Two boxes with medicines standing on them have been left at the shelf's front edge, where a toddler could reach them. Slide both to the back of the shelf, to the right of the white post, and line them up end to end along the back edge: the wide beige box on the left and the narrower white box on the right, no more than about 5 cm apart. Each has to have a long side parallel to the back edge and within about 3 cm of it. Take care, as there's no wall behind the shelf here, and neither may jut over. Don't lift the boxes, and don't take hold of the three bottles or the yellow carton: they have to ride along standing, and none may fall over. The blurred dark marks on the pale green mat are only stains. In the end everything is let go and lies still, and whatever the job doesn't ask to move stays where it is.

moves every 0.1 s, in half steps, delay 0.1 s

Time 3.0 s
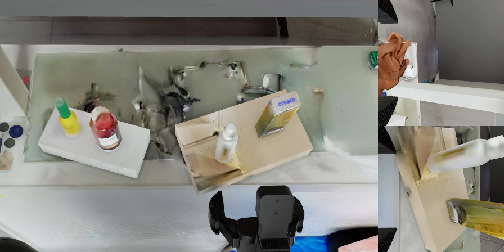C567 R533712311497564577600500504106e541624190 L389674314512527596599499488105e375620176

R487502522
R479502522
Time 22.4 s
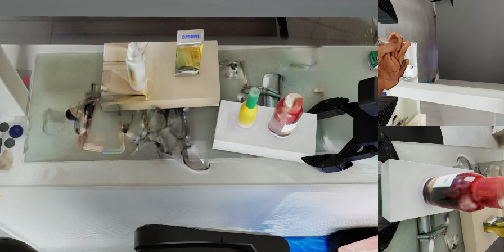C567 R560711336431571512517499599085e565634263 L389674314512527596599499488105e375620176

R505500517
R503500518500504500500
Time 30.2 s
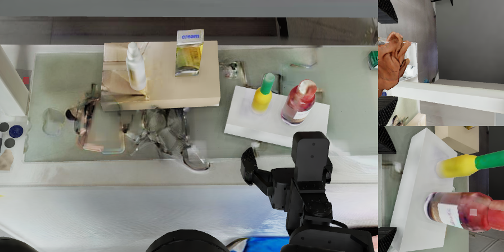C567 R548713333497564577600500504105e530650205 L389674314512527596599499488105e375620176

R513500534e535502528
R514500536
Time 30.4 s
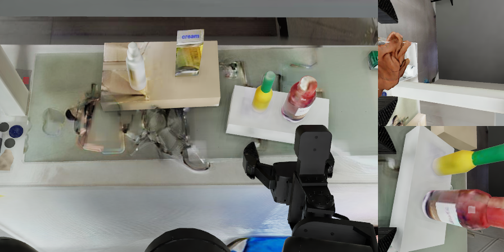C567 R550713336497564577600500503105e533651207 L389674314512527596599499488105e375620176

R512502536
R508500537
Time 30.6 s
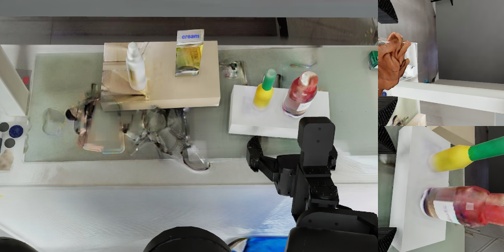C567 R551713339497564577600500504105e535652210 L389674314512527596599499488105e375620176

R504500538
R499500540
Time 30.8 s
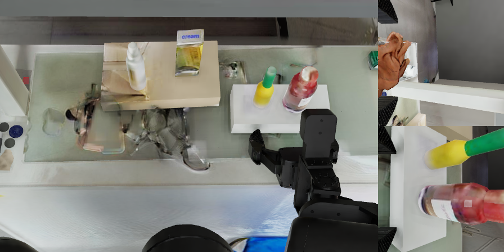C567 R552713343497564577600500504105e536653214 L389674314512527596599499488105e375620176

R497500540
R497498540
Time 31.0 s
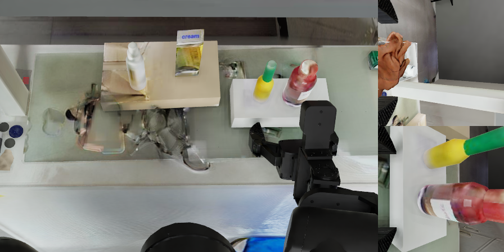C567 R552713346497564577600500504105e537654217 L389674314512527596599499488105e375620176

R497498540
R497498540
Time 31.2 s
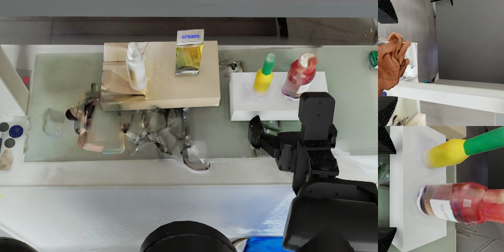C567 R552713351497564577600500504105e538656221 L389674314512527596599499488105e375620176

R497500540
R499500540
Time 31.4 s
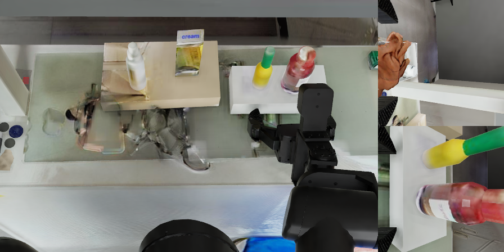C567 R552713354497564577600500504105e539657225 L389674314512527596599499488105e375620176

R498500538
R498498538
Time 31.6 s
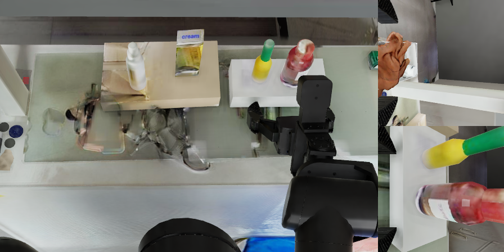C567 R552713357497564577600500504105e539658228 L389674314512527596599499488105e375620176

R497498536
R499498525
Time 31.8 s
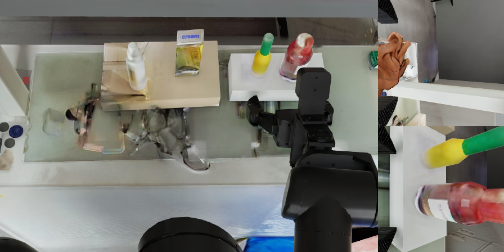C567 R552713361497564577600501504105e540658231 L389674314512527596599499488105e375620176

R500500521
R499502519
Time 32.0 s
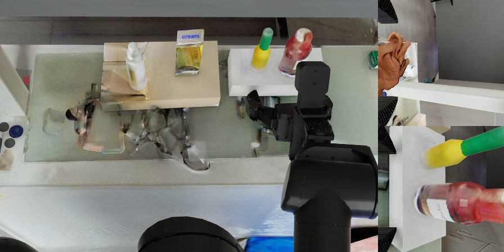C567 R552713363497564577600501504105e540659233 L389674314512527596599499488105e375620176

R499500519
R500500516
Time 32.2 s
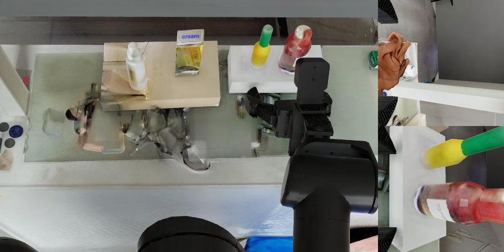C567 R552713365497564577600501504105e540659235 L389674314512527596599499488105e375620176

R501500510
R501502510
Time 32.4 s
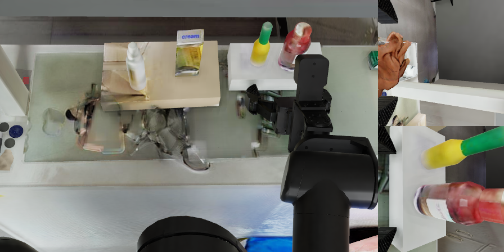C567 R552713366497564577600501504105e540659236 L389674314512527596599499488105e375620176

R500502515
R500500515
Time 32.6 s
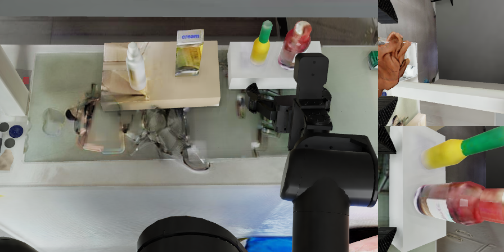C567 R552713367497564577600501504105e540659237 L389674314512527596599499488105e375620176

R500500508
hold
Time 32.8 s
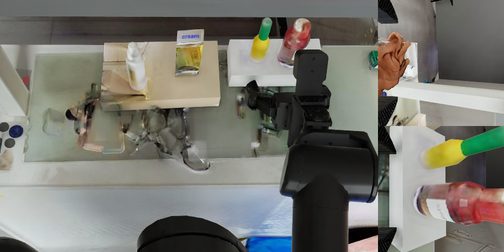C567 R551713368497564577600501504105e540660238 L389674314512527596599499488105e375620176

hold
hold
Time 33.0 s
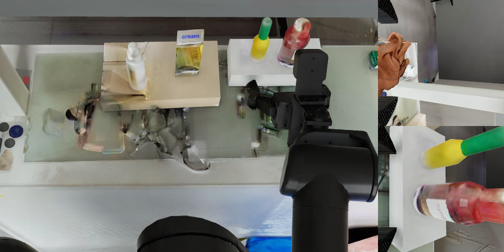C567 R552713368497564577600501504105e540660238 L389674314512527596599499488105e375620176

R501496489
R502492477
R504480453502502499500
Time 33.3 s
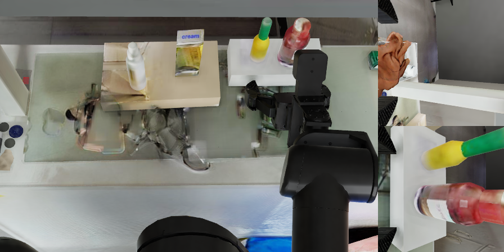C567 R552712367497564577600500504105e540659236 L389674314512527596599499488105e375620176

R503472437
R502484454
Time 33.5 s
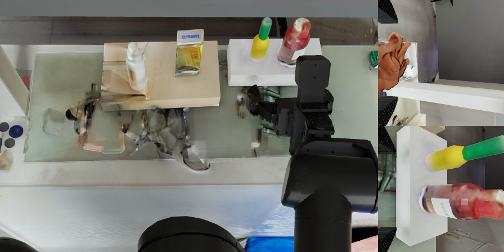C567 R552709361497563578600500503105e540658231 L389674314512527596599499488105e375620176

R503474451504500501500
R499456436509500502500
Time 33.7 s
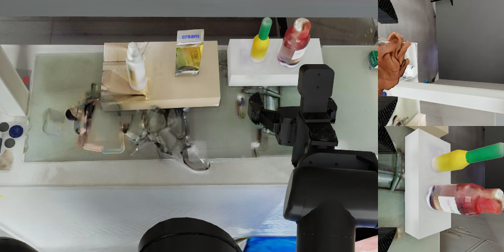C567 R552707357497562578600500504105e539657225 L389674314512527596599499488105e375620176

R503448429510502499500
R503448437510500499500
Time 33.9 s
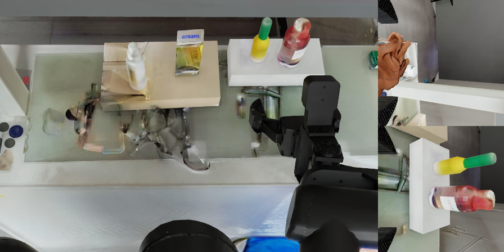C567 R552701350498559581600500503105e537655218 L389674314512527596599499488105e375620176

R502460454507500502500
R504472468504502501500
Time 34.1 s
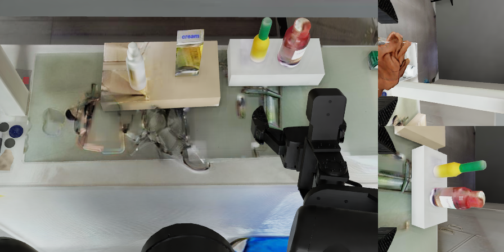C567 R552698347497557582600500504105e536653213 L389674314512527596599499488105e375620176

R500486485
R498496494
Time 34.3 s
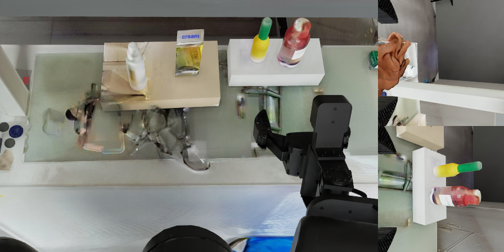C567 R552696344498556583600500503105e535652210 L389674314512527596599499488105e375620176

hold
hold
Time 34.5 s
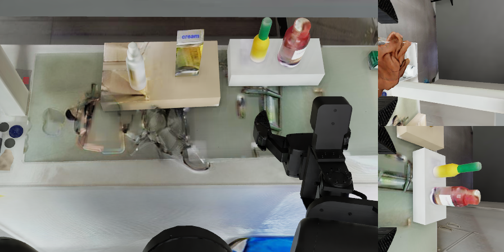C567 R552695344498556583600500503105e535652210 L389674314512527596599499488105e375620176

hold
hold
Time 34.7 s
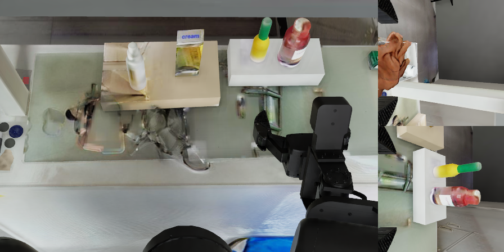C567 R552695344498556583600500503105e535652210 L389674314512527596599499488105e375620176

hold
hold
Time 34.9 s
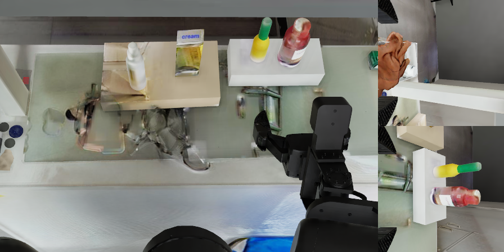C567 R552695344498556583600500503105e534652210 L389674314512527596599499488105e375620176

hold
hold
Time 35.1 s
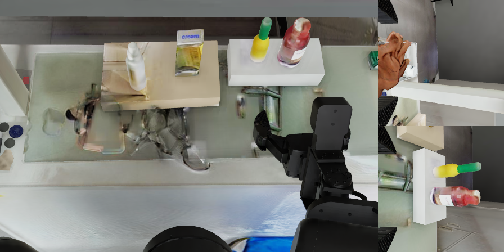C567 R552695344498556583600500503105e534652210 L389674314512527596599499488105e375620176

hold
hold
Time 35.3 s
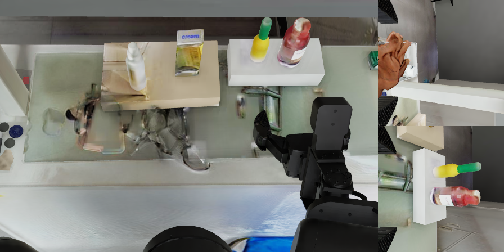C567 R552695344498556583600500503105e534652210 L389674314512527596599499488105e375620176

hold
hold
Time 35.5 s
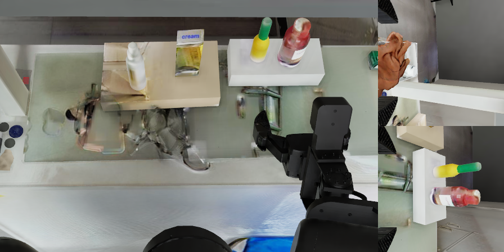C567 R552695344498556583600500503105e534652210 L389674314512527596599499488105e375620176

done
